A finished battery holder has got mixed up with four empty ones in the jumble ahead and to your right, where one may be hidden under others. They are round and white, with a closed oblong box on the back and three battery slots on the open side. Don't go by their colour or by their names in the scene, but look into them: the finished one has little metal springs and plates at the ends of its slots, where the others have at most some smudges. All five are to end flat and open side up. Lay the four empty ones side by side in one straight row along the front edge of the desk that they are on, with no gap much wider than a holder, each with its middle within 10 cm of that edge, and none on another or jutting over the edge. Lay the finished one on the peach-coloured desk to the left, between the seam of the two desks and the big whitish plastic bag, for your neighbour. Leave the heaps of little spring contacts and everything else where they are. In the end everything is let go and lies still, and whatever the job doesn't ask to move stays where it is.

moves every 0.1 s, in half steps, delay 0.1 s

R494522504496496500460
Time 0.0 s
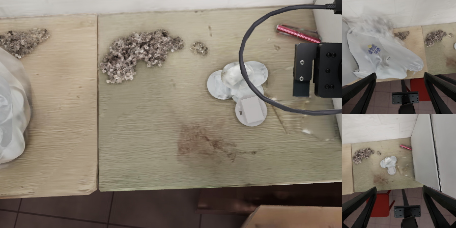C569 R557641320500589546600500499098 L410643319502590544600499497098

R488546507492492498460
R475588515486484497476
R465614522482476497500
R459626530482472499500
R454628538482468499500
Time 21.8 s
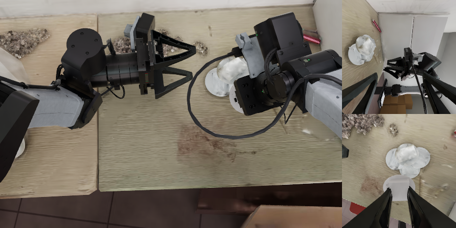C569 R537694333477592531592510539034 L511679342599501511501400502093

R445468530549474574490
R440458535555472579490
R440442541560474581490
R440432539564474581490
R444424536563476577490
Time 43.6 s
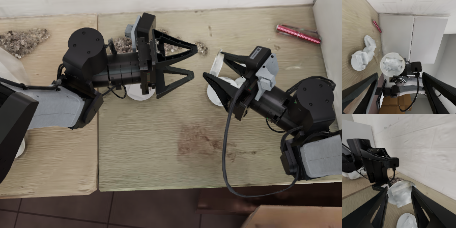C569 R520679342421503561561501579050 L512679342599501512501400504091

R496464494514498505490 L498504496
R496464494514498505490 L498506496
R498464496514500505490 L500506496
R498474496510500504490 L518514501500502496500
R498484498506500502490 L538522504498502492500
R498490498504500500490 L552526506498502490500
R500496498500500500490 L558520503498502490500
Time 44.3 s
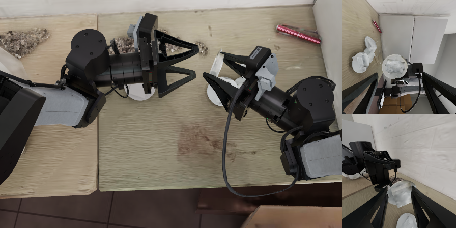C569 R520680342421503561561501579050 L514682344599500512499400504091

R500492498 L552504498500502490500
R498486498 L544494502502500490500
R498480498508500502490 L534496504498498494500
R498478498510500502490 L530506503494498500500
R500476500510500502490 L520504501496498500500
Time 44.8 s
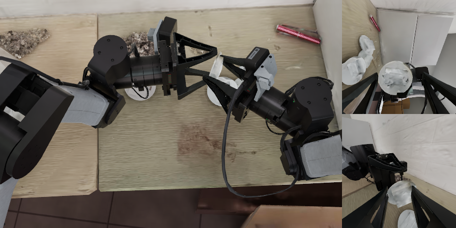C569 R520682342421506561561504579050 L522684344599496510495400505091

R500476500512500503490 L512500499500498500500
R498476500512500503490 L508504496
R498476498512500503490 L506504496
R498476498512500503490 L506504496
R498476500512500503490 L506504494
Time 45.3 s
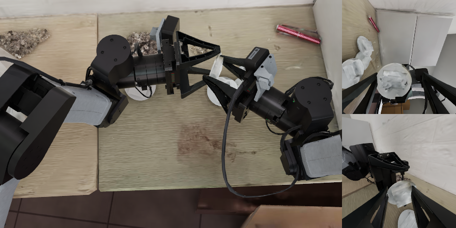C569 R520682342421507561561504579050 L523684345599496511495400504091

R498476500512500503490 L506504494
R498476500512500503490 L506504494
R498476500512500503490 L506504494
R500476500512500503490 L506504494
R498476500510500502490 L506504494
R498478498510500502490 L506506494
R498480498508500502490 L502504496
R498480498508500502490 L500506500
R498480498508500502490 L498504500
